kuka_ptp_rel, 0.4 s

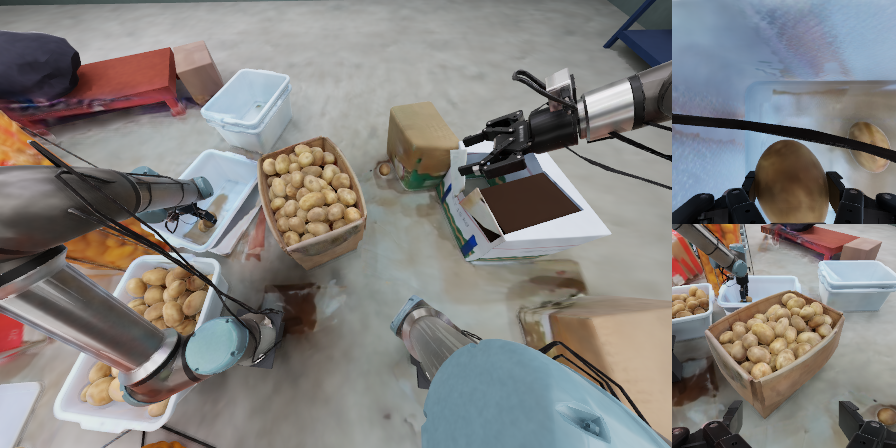R joints 55 -105 98 -64 -48 63, 435 -232 598, 19 68 -71, 96 -28 0, 87. L joints 119 -58 108 -136 -96 44, 441 669 151, 0 -12 -99, 26 96 -12, 65. Camera 74 9 941, 44 7 -89, 9 -99 -4

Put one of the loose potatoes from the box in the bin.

R: GRIP(86.7)
L: PTP_REL {A1 0.05, A2 6.42, A3 -0.45, A4 -6.01, A5 -0.02, A6 0.05}
L: GRIP(24.8)
